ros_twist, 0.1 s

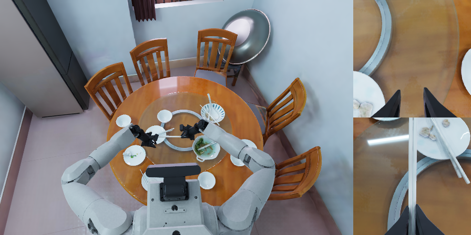R 624 -82 148, 3 68 -74, 100 -6 -1, 7. L 564 117 153, -16 -58 -80, -96 28 -1, 26. Camera -82 3 1459, 56 -3 -83, -6 -100 0

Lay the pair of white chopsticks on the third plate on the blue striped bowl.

right_twist: {linear: {x: 0.068, y: -0.126, z: 0.034}, angular: {x: -0.06, y: 0.03, z: -0.40}}
right_gripper: {position: 0.000}
left_twist: {linear: {x: -0.092, y: 0.057, z: -0.032}, angular: {x: 0.03, y: 0.05, z: -0.41}}
left_gripper: {position: 0.028}
